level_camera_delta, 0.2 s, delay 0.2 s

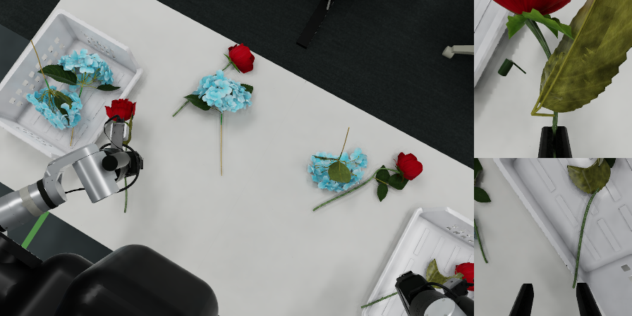R 410 1076 -114, 1 97 22, 42 20 -89, 45. L -313 1154 224, 1 95 30, 100 0 -2, 4. Camera 1244, 0 98 20, 100 0 0

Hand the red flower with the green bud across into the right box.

R500490500501498501501 L519498493498503494496
